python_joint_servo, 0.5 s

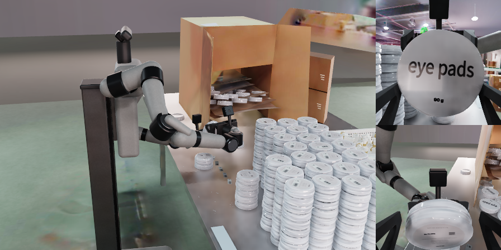R joints -20 55 -34 -99 50 -17 -90, 369 -85 255, -36 93 -4, 93 36 -1, 89. L joints 32 16 -17 -114 18 -26 -58, 354 -52 199, 34 -83 43, -93 -38 1, 86. Camera -7 -1744 876, 14 93 -34, 99 -15 0
right.servo_j([-0.345, 0.957, -0.585, -1.721, 0.867, -0.300, -1.567])
right.gripper.move(0.089)
left.servo_j([0.566, 0.284, -0.289, -1.988, 0.313, -0.462, -1.020])
left.gripper.move(0.086)

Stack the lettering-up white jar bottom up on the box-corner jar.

right.servo_j([-0.360, 0.938, -0.638, -1.686, 0.849, -0.341, -1.557])
right.gripper.move(0.090)
left.servo_j([0.567, 0.284, -0.290, -1.988, 0.313, -0.462, -1.020])
left.gripper.move(0.045)
